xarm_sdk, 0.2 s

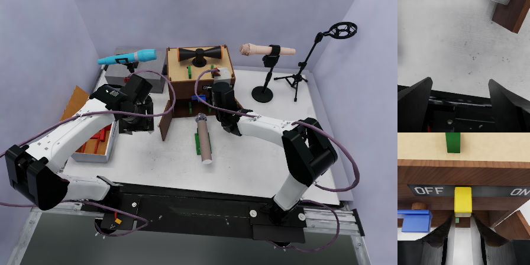R 422 -56 181, 95 15 -29, 16 -99 3, 16. L 230 214 175, 42 6 -90, 14 -99 1, 63. Camera -188 -13 849, 53 2 -85, 7 -100 2
right.set_servo_cartesian([422.1, -56.0, 181.0, 174.6, -73.2, 14.6])
right.set_gripper_position(155)
left.set_servo_cartesian([230.1, 214.4, 175.3, 179.6, -25.3, 8.4])
left.set_gripper_position(626)

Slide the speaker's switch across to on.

right.set_servo_cartesian([438.8, -97.8, 195.0, 173.4, -74.6, 11.0])
right.set_gripper_position(0)
left.set_servo_cartesian([230.1, 214.4, 175.3, 179.8, -25.4, 8.4])
left.set_gripper_position(629)
